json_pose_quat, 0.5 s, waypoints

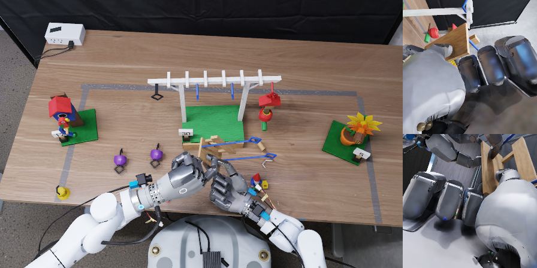R 387 10 205, 39 46 80, -7 -85 52, 25, tips -46 -149 234, -43 -180 234, -20 -146 137, 1 -146 132, 19 -154 122. L 387 30 243, 90 -33 -28, -9 -78 61, 3, tips -28 163 226, -29 174 228, -8 146 136, 12 148 130, 31 153 121. Camera 26 25 1133, 43 2 -90, 5 -100 0
{"right": {"position": [0.387, 0.010, 0.205], "rotation": [0.088, 0.183, 0.260, 0.944], "gripper": 0.025, "thumb": [-0.046, -0.149, 0.234], "index": [-0.043, -0.180, 0.234], "middle": [-0.020, -0.146, 0.137], "ring": [0.001, -0.146, 0.132], "little": [0.019, -0.154, 0.122]}, "left": {"position": [0.387, 0.030, 0.243], "rotation": [0.299, 0.788, 0.138, 0.521], "gripper": 0.003, "thumb": [-0.028, 0.163, 0.226], "index": [-0.029, 0.174, 0.228], "middle": [-0.008, 0.146, 0.136], "ring": [0.012, 0.148, 0.130], "little": [0.031, 0.153, 0.121]}}

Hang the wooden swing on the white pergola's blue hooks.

{"right": {"position": [0.388, 0.011, 0.210], "rotation": [0.088, 0.181, 0.259, 0.945], "gripper": 0.000, "thumb": [-0.041, -0.159, 0.229], "index": [-0.039, -0.169, 0.230]}, "left": {"gripper": 0.000, "ring": [0.012, 0.148, 0.131]}}
